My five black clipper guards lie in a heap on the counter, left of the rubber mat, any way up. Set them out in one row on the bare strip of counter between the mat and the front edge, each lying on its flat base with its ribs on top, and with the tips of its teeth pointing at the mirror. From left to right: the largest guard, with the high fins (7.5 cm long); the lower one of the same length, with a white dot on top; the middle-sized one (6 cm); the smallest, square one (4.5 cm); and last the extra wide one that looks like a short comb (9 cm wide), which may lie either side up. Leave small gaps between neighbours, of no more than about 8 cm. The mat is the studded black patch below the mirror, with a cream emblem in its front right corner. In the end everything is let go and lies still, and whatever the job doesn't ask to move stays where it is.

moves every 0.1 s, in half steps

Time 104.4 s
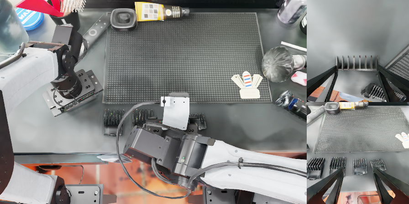C570 R516659298499573568600501500069 L454672314495600500584504554091

L504456521
L504432531506500498490
L503412534509500499490
L504428531511500498490
L504448531515500497490
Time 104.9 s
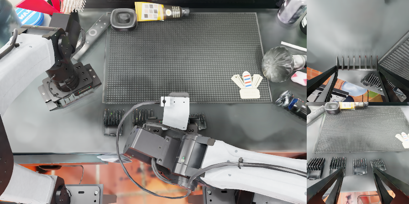C570 R516659298499573568600501500069 L454664315495600496584506553091

L504464524513500498490
L503468519512500500490
L503468519512500500490
L501468521512500500490
L500472519511500498490
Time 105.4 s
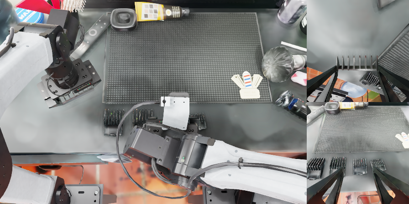C570 R516659298499573568600501500069 L454662316496600500584504553091

L500484512507500500490
L501494504
hold
hold
R526488500 L528498496500504500490
R552476499 L557498489500508500490
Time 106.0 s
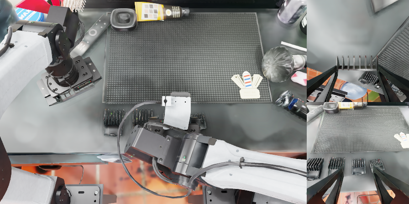C570 R518658299500573568600501499069 L456660317496600502586503552091

R569466500 L581498485500510500490
R556482494 L562498488
R558492491495492496500 L560500489501502502490
R566494488493492493500 L565500486501504502490
R576488488492492495500 L579502482499506503490
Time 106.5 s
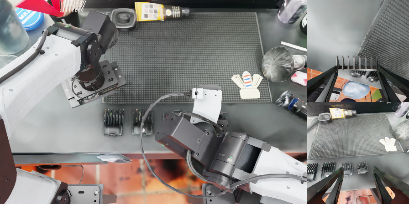C570 R532649300501571570600503496069 L472659314497600504590501543091

R550494489493490497500 L558504486
R549498487494488494500 L556510487498500504490
R556498487491486494500 L562514486496502505490
R568492487492488495500 L576516481494506506490
R544498488493484497500 L555516486494504506490
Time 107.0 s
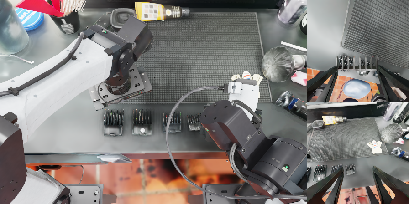C570 R546643300502570571600505493069 L487658312498600505593500536091

R537498488492482495500 L555516486496502505490
R543496489492482495500 L562516486497504507490
R553484489493482497500 L577516483497506507490
R528484491496476501500 L555518486495504508490
R518476495498470501500 L553518487495502508490
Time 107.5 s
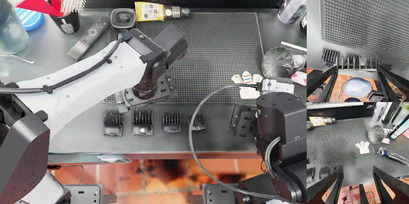C570 R561640299507573568599502488069 L501657309498600505596501529091

R524470496499470503500 L561518487497504507490
R535460499501472502500 L577518483499508506490
R508466502504466502500 L555520486497504507490
R504468507505462504500 L553520487498504508490
R517468508505466504500 L561520487498504508490
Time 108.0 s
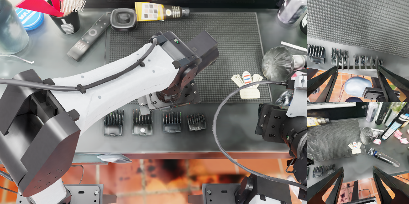C570 R574635297508575566599501487069 L515657306498600505597501523091

R534460511507470503500 L577520483498508508490
R513464516511466502500 L557522484498504508490
R514460517513466501500 L556524487498504508490
R526456514513470501500 L561522487498506508490
R544450516513476498500 L578524485500508507490
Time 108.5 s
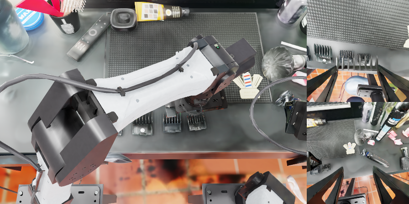C570 R585630296504577564599503490069 L530656304498600505599502516091

R526460519515476497500 L557526484498506508490
R528460517515476497500 L555528486498506508490
R537456516513480498500 L561526487498506508490
R554448517515482497500 L578526485500510507490
R535462518515484497500 L558530486500508507490
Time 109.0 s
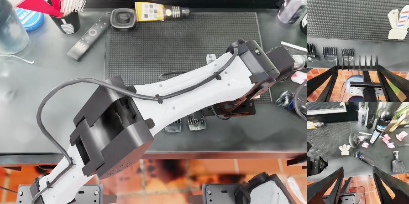C570 R598625297501577564600505494069 L545656301498600505600502508091

R539460515514484496500 L553534487500506507490
R545452514514486496500 L552534488499506510490
R560448516514488496500 L562536488500506507490
R539464515513488498500 L544540488500506507490
R513474516513488498500 L531556489500504507490
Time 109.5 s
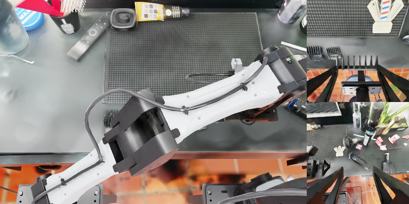C570 R609619297500577564600504496069 L556656298498600505600502502091

R493480514513488498500 L520564494500502507490
R490482514513490498500 L518570495499502510490
R490484514513492498500 L511572495499500510490
R490484514512492500500 L504566495499500510490
R490486511510494501500 L497560495500500507490
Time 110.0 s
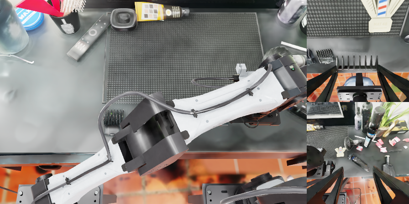C570 R609618298498575566600503499069 L560662298499600506600501501091

R494490509507496500500 L490562495498498511490
R496494505 L483562492497498514490
R498496501 L486556493499498513490
L485562491499498513490
L483558492499498513490
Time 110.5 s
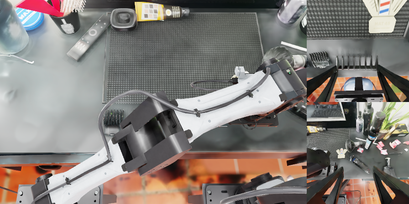C570 R608617299497573568600504501069 L560666299499600506600501501091

L483552492499498513490
L485544491498500511490
L485540491498500511490
L485540491498500511490
L486538493498498511490
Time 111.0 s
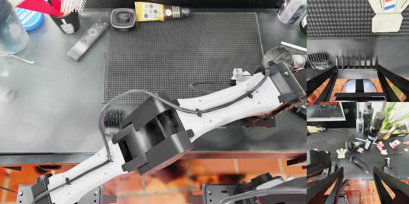C570 R608617299497573568600504501069 L559668298497600505600503501091

L488534493499500510490
L491528494500500507490
L493522497499500506490
L494512499
L498504501
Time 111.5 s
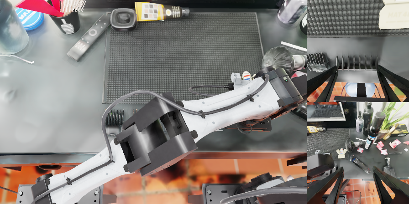C570 R608617299497573568600504501069 L558672297494600505600506501091

hold
hold
L499500503500498500514
L499500503500498500508
L499500503500498500506
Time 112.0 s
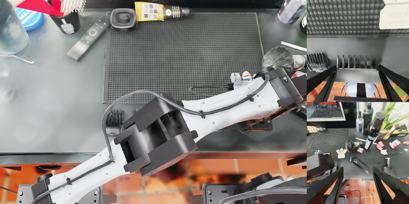C570 R608617299497573568600504501069 L558672297494600505600506501097

hold
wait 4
L506490501
L508482502
L516464506
L523450509
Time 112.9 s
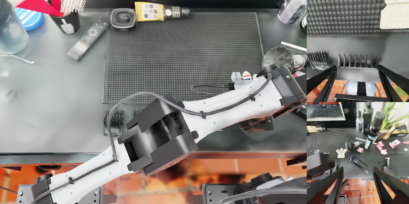C570 R608617299497573568600503501069 L558670297491600504600509501097

L510428505503500493500
L496414501503500493500
L463404498503500493500
L443390501505502490500
L417374501504502488500
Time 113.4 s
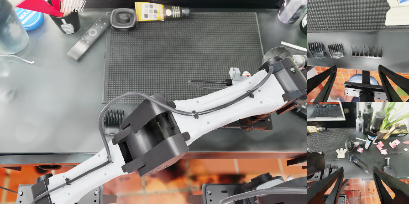C570 R608617299497573568600503501069 L551659295487599502599513501097

L408364510506502484500
L401372512506502487500
L397386510503502491500
L432422506503504493500
L463452502503504493500
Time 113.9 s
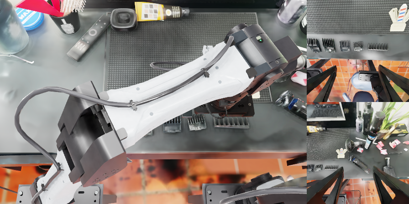C570 R608617299497573568600503501069 L535640297492600504600508503097

L486474500502504496500
L487482499
L491478501501504494500
L491478501501504494500
L491478501501502494500
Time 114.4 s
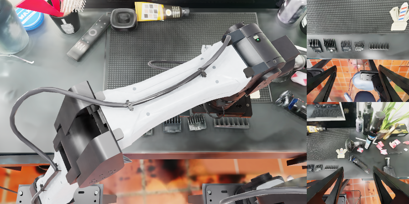C570 R608617299497573568600503501069 L534640297492600504600508501097

L496480501503500493500
L497488499
hold
hold
hold
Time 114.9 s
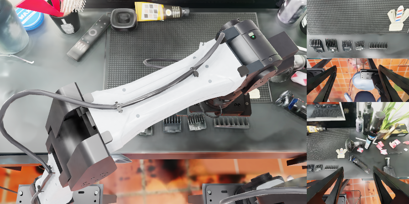C570 R608617299497573568600503500069 L533637297494600505600506501097

hold
hold
hold
hold
hold
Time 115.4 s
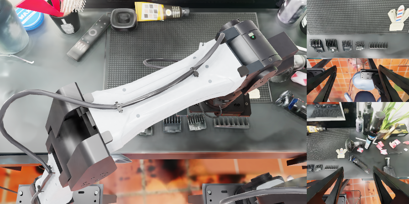C570 R608617299497573568600503500069 L533637297494600505600506501097

hold
hold
hold
hold
hold
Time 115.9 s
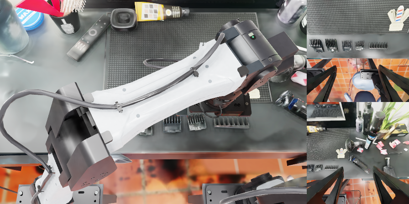C570 R608617299497573568600503500069 L533637297494600505600506501097

done
